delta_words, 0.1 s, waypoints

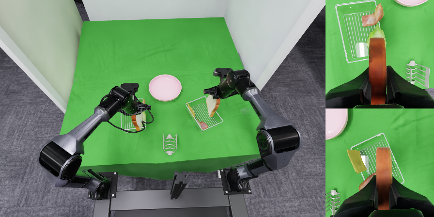R 252 720 502, -9 95 30, 100 9 4, 15. L -134 718 418, 6 95 29, 100 -5 -2, 20. Camera 933, -1 86 52, 100 1 0

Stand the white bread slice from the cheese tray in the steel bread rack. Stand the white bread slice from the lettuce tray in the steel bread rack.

R up 8 near 7 tipaway 2 cw 3 tipright 2 close 2 L right 59 up 6 near 38 tipaway 2 ccw 4 tipright 1 close 1
